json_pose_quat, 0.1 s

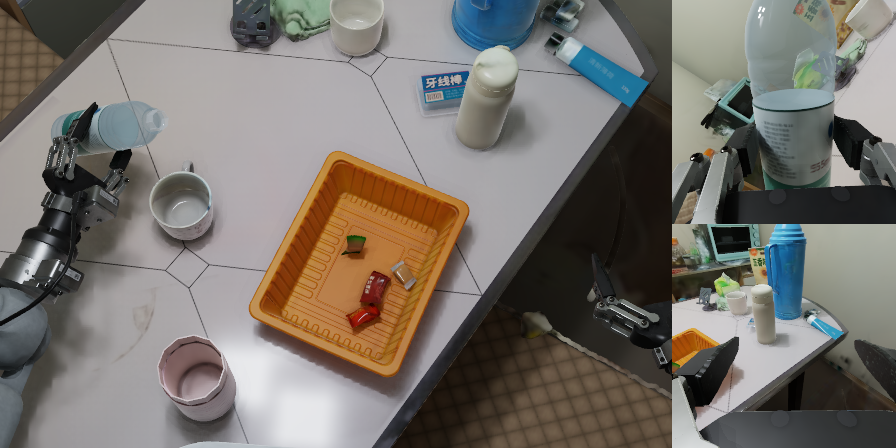R 423 -330 228, 93 26 -26, 27 -96 0, 100. L 583 312 124, 97 -23 0, -15 -62 -77, 57. Camera 46 -29 1132, 38 3 -92, 9 -100 0
{"right": {"position": [0.423, -0.330, 0.228], "rotation": [0.080, -0.788, -0.107, -0.601], "gripper": 0.100}, "left": {"position": [0.583, 0.312, 0.124], "rotation": [0.226, -0.602, 0.373, -0.669], "gripper": 0.057}}

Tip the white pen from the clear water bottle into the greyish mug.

{"left": {"position": [0.557, 0.323, 0.123], "rotation": [0.324, -0.539, 0.460, -0.627], "gripper": 0.040}}
